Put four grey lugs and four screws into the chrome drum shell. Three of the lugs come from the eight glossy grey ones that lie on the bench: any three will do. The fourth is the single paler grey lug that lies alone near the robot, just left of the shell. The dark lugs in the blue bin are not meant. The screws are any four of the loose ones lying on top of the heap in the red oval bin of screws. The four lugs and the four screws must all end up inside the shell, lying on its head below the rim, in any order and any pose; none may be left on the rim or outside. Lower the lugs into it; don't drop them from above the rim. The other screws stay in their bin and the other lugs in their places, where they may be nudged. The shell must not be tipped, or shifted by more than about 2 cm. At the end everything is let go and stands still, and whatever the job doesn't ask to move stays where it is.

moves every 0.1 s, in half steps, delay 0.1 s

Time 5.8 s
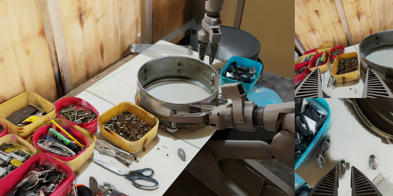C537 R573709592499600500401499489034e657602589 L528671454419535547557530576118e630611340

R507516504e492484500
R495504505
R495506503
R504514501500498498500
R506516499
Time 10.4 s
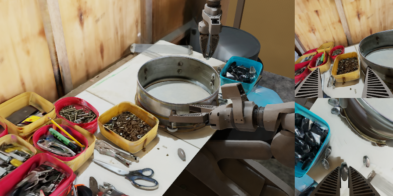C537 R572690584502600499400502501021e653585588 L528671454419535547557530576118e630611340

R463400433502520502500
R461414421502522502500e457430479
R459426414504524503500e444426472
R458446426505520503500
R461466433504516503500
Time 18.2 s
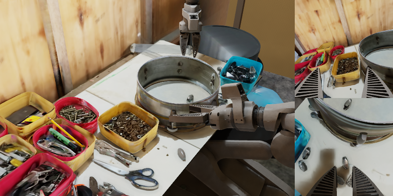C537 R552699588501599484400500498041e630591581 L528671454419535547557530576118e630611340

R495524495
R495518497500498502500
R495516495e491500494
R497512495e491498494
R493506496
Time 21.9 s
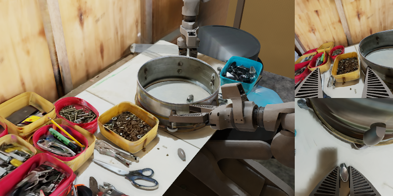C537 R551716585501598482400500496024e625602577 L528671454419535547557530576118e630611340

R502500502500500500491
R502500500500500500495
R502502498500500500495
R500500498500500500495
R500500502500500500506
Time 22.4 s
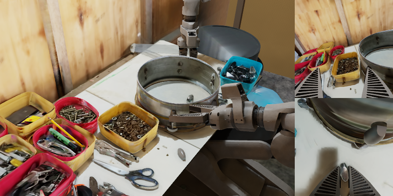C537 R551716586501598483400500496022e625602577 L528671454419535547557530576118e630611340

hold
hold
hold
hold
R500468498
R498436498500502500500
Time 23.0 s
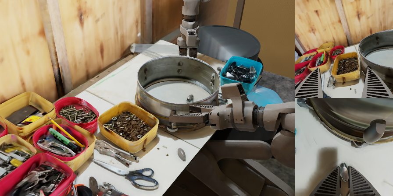C537 R551715586501598483400501496022e625600577 L528671454419535547557530576118e630611340

R494402499500510500500
R493386494500514500500
R491380486502516502500
R491382476502518502500
R490388457502520502500
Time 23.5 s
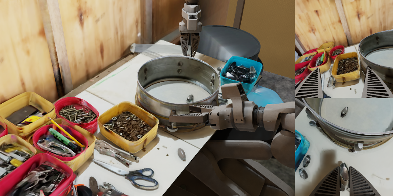C537 R551690581500598482400501506022e630581579 L528671454419535547557530576118e630611340

R491396445502522502500
R490410429502522502500
R490422420502522502500
R490446420502520500500
R486466428504516501500
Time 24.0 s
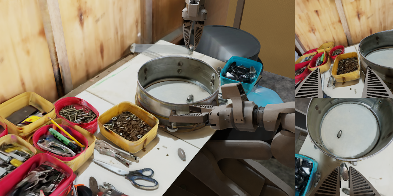C537 R550672565497598482403502523022e634564577 L528671454419535547557530576118e630611340

R490478431504514501500
R494484458502508500500e497488493
R494496458502508502500e495498495
R496508442500514500500
R497508428500516500500
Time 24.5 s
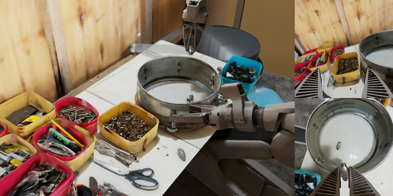C537 R548669548495598483406501535022e632558573 L528671454419535547557530576118e630611340

R494504458502510500500
R496512460502508500500
R493522445500512500500
R496530432500514498500
R500522459502508498500
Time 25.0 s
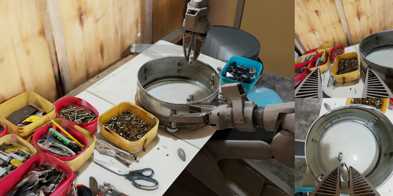C537 R546672536493598484410501544022e628558570 L528671454419535547557530576118e630611340

R501530464502506500500e480524498
R496540452500512500500e472536498
R502552443498514498500
R503534468500508498500
R502538472500506498500
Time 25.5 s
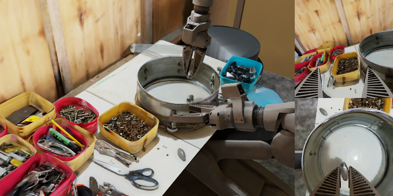C537 R546681524491598485414500552022e621563568 L528671454419535547557530576118e630611340

R497550465500510500500
R497562456500510500500
R500540471
R501544478500504498500e480542496
R497558477500508500500e476556495
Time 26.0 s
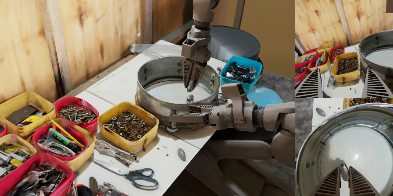C537 R544692516490598486418500557022e615571565 L528671454419535547557530576118e630611340

R503568474500510498500
R504546482
R499536487
R498536491
R498536491
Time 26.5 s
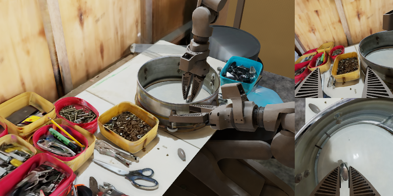C537 R545704512490599486421501561022e611581564 L528671454419535547557530576118e630611340

R499530496
R496526497e498528502
R496520499e498526502
R498516498
R498512502
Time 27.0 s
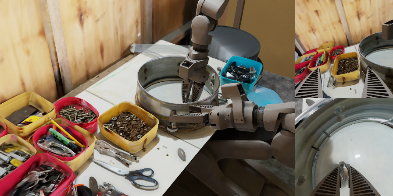C537 R545710511491599486420501561022e610586564 L528671454419535547557530576118e630611340

R496510501
R494510501
R496510501
R496508499
R496504499
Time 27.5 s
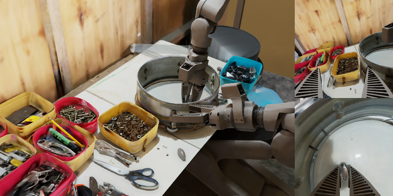C537 R545712511491599486421501561022e610588563 L528671454419535547557530576118e630611340

R496502501
R495502503
R495502503
hold
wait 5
R500500500500502500520
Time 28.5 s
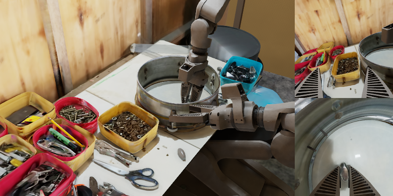C537 R544713511490599486421501561022e609588563 L528671454419535547557530576118e630611340

R500500500500502500520
R502498498498500500513
hold
hold
hold
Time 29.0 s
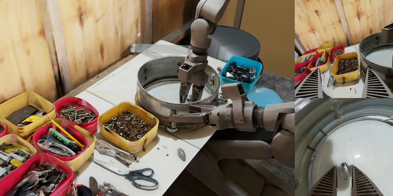C537 R544713511490599486421501561041e610587564 L528671454419535547557530576118e630611340

hold
R503468505500504500500
R504436509500508500500
R501406527502518500500
R501396543502526500500
R503398562502532502495e544460536
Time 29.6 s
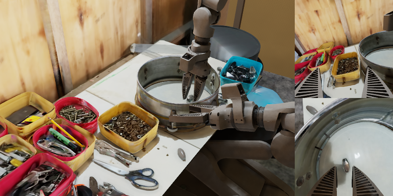C537 R546701514490599486427502568041e613581566 L528671454419535547557530576118e630611340

R507404575502536502495e551464539
R513424584502538500495
R511432586502538502500
R512450582502536500500
R510460578502534500500
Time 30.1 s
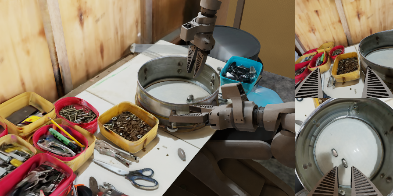C537 R549681531486599490451502587035e624572574 L528671454419535547557530576118e630611340

R506470560502524500500
R506474560502524502500
R510478569502530500500
R506482558502524500500e529476506
R502484558500524502500e527478506
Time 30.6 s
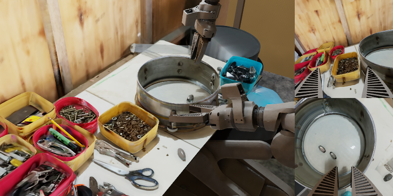C537 R552675548485599496476500597035e633567578 L528671454419535547557530576118e630611340

R503482564500530502500
R501486555502524502500
R500490557502524502500
R507496567500530502500
R504496558502526502500
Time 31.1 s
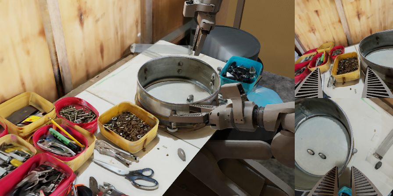C537 R554674561484599498496501600035e639565580 L528671454419535547557530576118e630611340

R504500558502524502500
R505506566500528502500
R506508560500526500500
R504512558500524500500
R507522565500526500500
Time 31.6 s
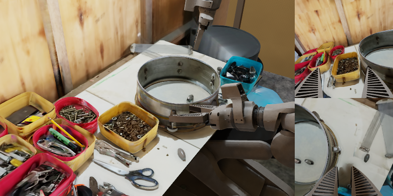C537 R556676577483599503520501598035e644567582 L528671454419535547557530576118e630611340

R509524563502526500500
R509532557500524500500
R506540558500524500500e508536512
R510548561500526500500e507540514
R506532532500516500500
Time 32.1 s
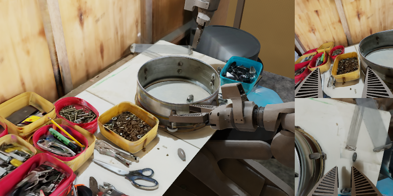C537 R558684592484599507541500591035e645572584 L528671454419535547557530576118e630611340

R505538527500514500500
R503554533500516500500
R506562538500518500500
R505544524498512500500
R505538513498506500500
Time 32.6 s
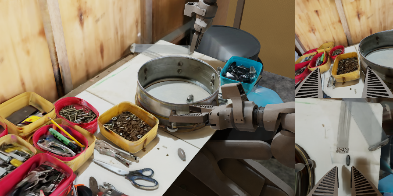C537 R559693599485598509550500586035e645578586 L528671454419535547557530576118e630611340

R502538509
R500538508
R501532506500502498500
R499526504
R499520504e500520502
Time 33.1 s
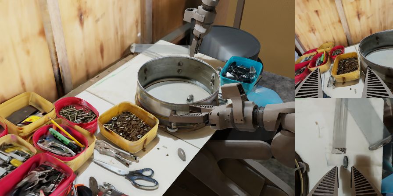C537 R559701601485599508553501585035e644582586 L528671454419535547557530576118e630611340

R498516502e502518502
R504514503
R504512503
R499510504
R498510502
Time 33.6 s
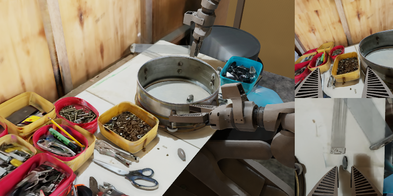C537 R560705602486599508553500585035e643585586 L528671454419535547557530576118e630611340

R496508501500502502500
R494504499
R496502499
hold
hold
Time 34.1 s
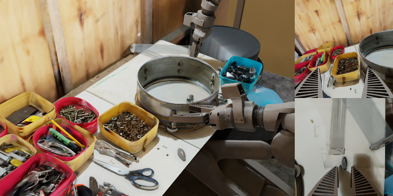C537 R559707602485599509553501584035e643586586 L528671454419535547557530576118e630611340

hold
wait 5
R493514505
R490526508
R492530509
R495524505
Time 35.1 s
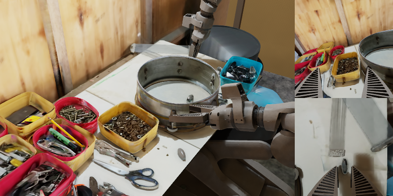C537 R558709603485598508554501584035e642588586 L528671454419535547557530576118e630611340

R496520501
R498518500
R498514500
R498512500
R498510500
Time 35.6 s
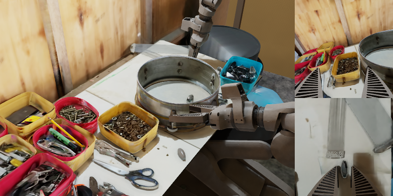C537 R557714604485599508554501584035e640591585 L528671454419535547557530576118e630611340

R498512500
R498512500
R498506500
R498502500502500498495
R498500500502500498495
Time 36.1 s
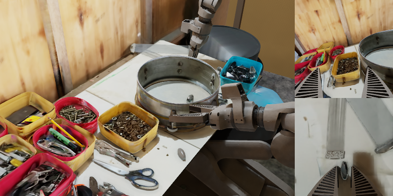C537 R557716604485599509554501584033e639592585 L528671454419535547557530576118e630611340

R500500500500500500491
R500500498500500500491
R500500498500500500491
R500500500500500500491
R500500500500500500491
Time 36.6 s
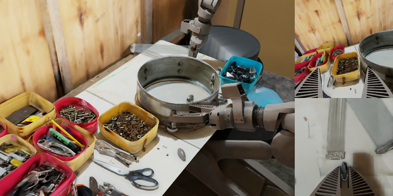C537 R557716604485599509554500584019e639592585 L528671454419535547557530576118e630611340

R500500500500500500492
R500500500500500500495
R500500500500500500506
hold
hold
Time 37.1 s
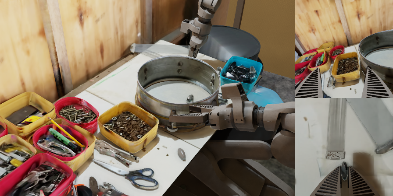C537 R557716604485599509554500584018e639591585 L528671454419535547557530576118e630611340

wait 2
R500468498
R503436495
R499404485500496500500
R498392479500494500500
R492388468500492500500
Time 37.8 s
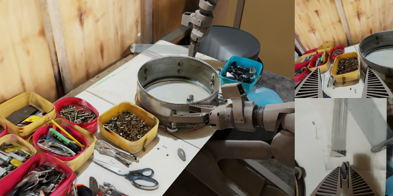C537 R557704602486599509553500585018e641585585 L528671454419535547557530576118e630611340

R488388459500490500500e515460499
R483398445502490502500e509466498
R488412438500490500500
R481420425500488500500
R474424417502486500500
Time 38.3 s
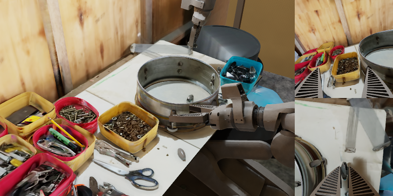C537 R554679588485599507546501589018e643575584 L528671454419535547557530576118e630611340

R475448421502488500500
R475466432502492500500
R477476434500492500500
R486484460
R486494460502494500500e482470480
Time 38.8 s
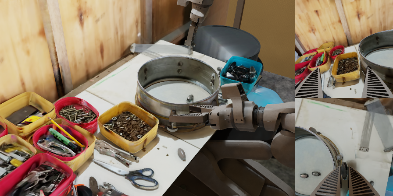C537 R548669570484599506539501592018e637567580 L528671454419535547557530576118e630611340

R481500443502494500500e473468474
R474498429500492500500
R485500456
R484512458500494500500
R480526447500494500500
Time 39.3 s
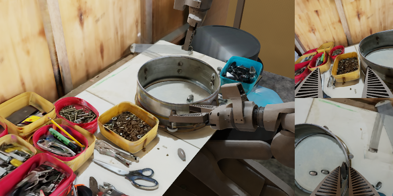C537 R544669558484599505534500594018e632563575 L528671454419535547557530576118e630611340

R479532432500492500500
R489522455
R490530461500496500500
R485544454500494500500
R483554445498492498500
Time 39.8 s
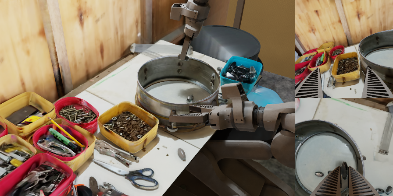C537 R539676546483598505529500596018e625565571 L528671454419535547557530576118e630611340

R491536465
R491542476500496500500
R485556472500496502500
R487568463500494500500
R493544474e482542498
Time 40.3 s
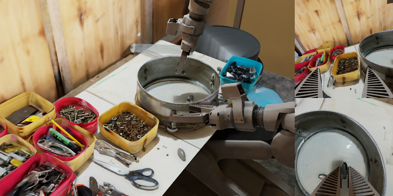C537 R536687539483598504526500597018e619571569 L528671454419535547557530576118e630611340

R493546482e485548501
R496566491498498500500
R496574489500496498500
R499550487
R500542492e492538498
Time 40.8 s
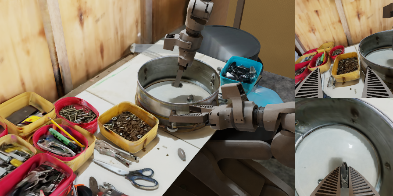C537 R534700534483598504523500597018e614582568 L528671454419535547557530576118e630611340

R498540500e497540504
R500540500
R502534502
R500526500
R500520498
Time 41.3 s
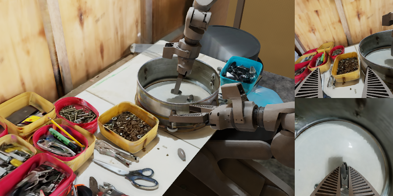C537 R533708533483599504522500597018e613589567 L528671454419535547557530576118e630611340

R500518500
R500516502
R502516502
R502516502
R502516502
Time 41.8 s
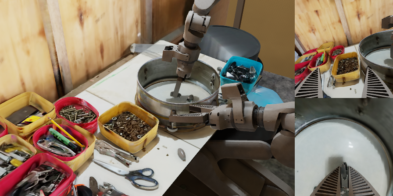C537 R533711533483599504522500597018e612591566 L528671454419535547557530576118e630611340

R502514502e504516503
R501510504e503514505
R502504502
R503502505
hold
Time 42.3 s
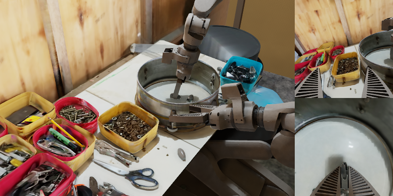C537 R533713533483599504523500597018e612593566 L528671454419535547557530576118e630612340

hold
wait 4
R500500500500498500525 L484476509498502498460
R500500500500498500525 L468452518499502494460
R500500498498500500515 L453456529500504492460
L442470535500504490460
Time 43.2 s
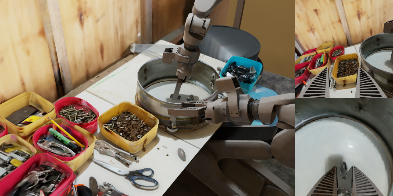C537 R533713534484599504522500598041e612593567 L523666457422540547560528575066e625616342

L433472539498504489460
L446470526498504498470
R502480500 L439470526498500498486e399526524
R503460505500498502500 L440492533499498485500e367506530
R503446507 L419480534496498489500
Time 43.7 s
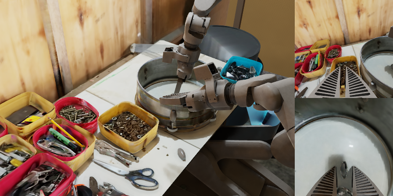C537 R534711533484599503522501598041e613592567 L513665464428549549564521574011e608629347

R502460509 L436474522498498498500
R507454516502496502500 L441482520499494494500
R514440523501494504500 L443500531499492484500e392414529
R512426529501492506500 L416484530499488485500e384380535
R506448520501496504500 L439484516497490493500
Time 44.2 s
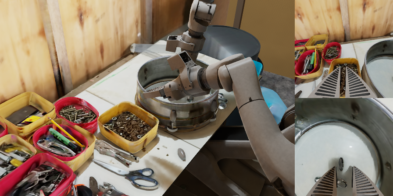C537 R536699536482598503518501598041e618584571 L500666472434559545563513576011e580619355

R507452524501494504500 L440478512499488496500
R516444532501492506500 L448496524500484488500
R519432539500492508500 L426482523500478490500
R511454527499494504500 L428456512500484500500e449480540
R512456529501494504500 L433454527505484497500e446466542
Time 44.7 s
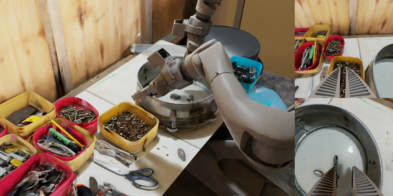C537 R540686543477597501512501599041e627576577 L490671475437569536556508583011e563599364

R519450539501492506500 L436462534505480495500
R521440545500490508500 L423458529507478493500e440412553
R512462529501494506500 L432452521505478497500e449400551
R504480511 L442450515504482501500e457398548
R512472521499494504500 L435450519502476498500e453380568
